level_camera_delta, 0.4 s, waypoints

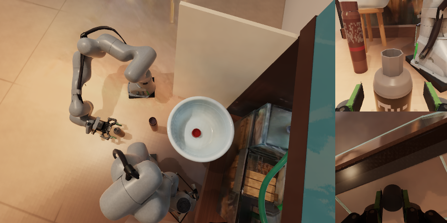R 71 1284 -171, -1 100 1, 38 1 -92, 31. L -334 1200 232, 95 6 -31, -31 0 -95, 88. Camera 1310, 0 95 30, 100 0 0

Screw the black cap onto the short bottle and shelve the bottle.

R500501502500500500469 L502507500502500502500
